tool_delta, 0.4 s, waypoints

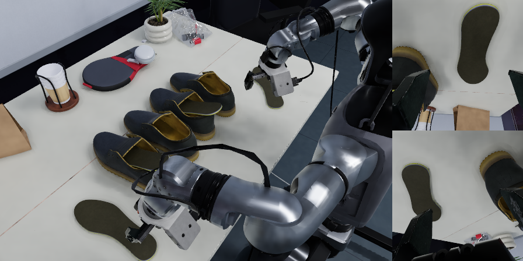R 185 538 702, -11 94 31, -92 2 -39, 81. L -97 558 291, -31 93 23, -55 2 -83, 81. Camera 662, 0 72 69, 100 0 0

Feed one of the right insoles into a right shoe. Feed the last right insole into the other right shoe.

R500450517508494521501 L509519504499498503501
